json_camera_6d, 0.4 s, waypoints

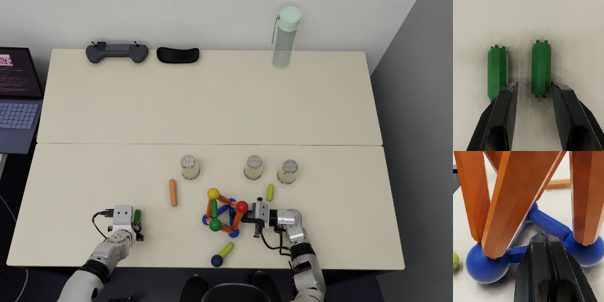R 21 188 1000, -98 -2 19, 9 -91 40, 0. L -272 212 1002, -1 -16 99, 100 0 1, 28. Camera 1020, -1 -42 -91
{"right": {"position": [0.021, 0.188, 1.000], "rotation": [-0.168, -0.407, -0.898, 0.094, -0.913, 0.396], "gripper": 0.000}, "left": {"position": [-0.272, 0.212, 1.002], "rotation": [0.002, -0.987, -0.163, 1.000, 0.001, 0.008], "gripper": 0.028}}

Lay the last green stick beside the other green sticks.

{"right": {"position": [0.023, 0.192, 1.004], "rotation": [-0.172, -0.432, -0.885, 0.100, -0.902, 0.421], "gripper": 0.000}, "left": {"position": [-0.255, 0.207, 0.965], "rotation": [0.226, -0.892, -0.391, 0.970, 0.244, 0.004], "gripper": 0.027}}
